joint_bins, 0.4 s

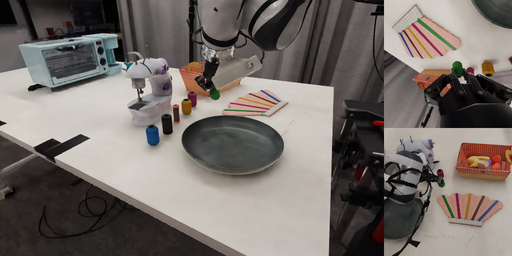R joints 18 37 -28 -120 -57 162 90, 604 -150 81, 22 -54 -81, 66 70 -28, 30. Camera 390 518 320, 36 -80 -49, -92 -39 -3

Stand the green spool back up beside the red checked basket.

114 152 131 168 170 113 153 0
